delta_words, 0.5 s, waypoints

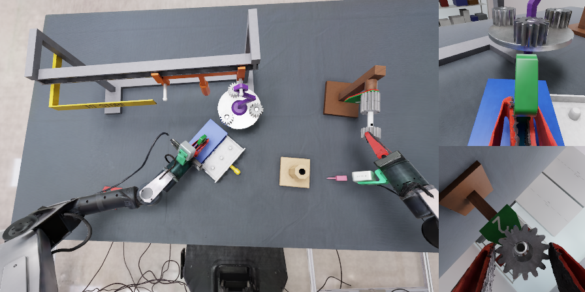R 357 539 95, -25 43 87, -70 -70 14, 41. L -94 650 116, 64 24 73, 75 1 -66, 10. Camera 717, -7 99 15, 100 7 0

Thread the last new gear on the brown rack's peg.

R right 1 away 6 ccw 1 close 17 L tipaway 0 close 10
